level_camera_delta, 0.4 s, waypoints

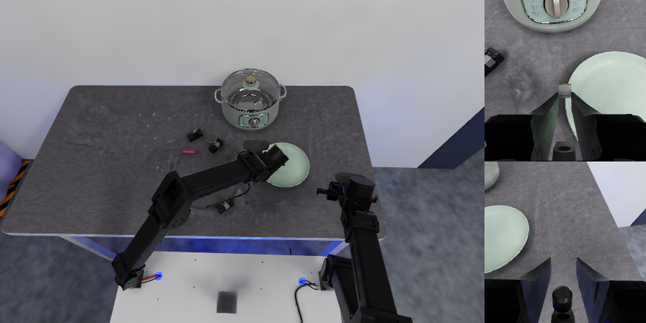R 319 801 389, 15 65 75, 98 0 -20, 31. L 54 848 523, 0 71 70, 100 2 -2, 16. Camera 926, 0 86 52, 100 1 0

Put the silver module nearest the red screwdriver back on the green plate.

R500500500500500500501 L547516475500514498485
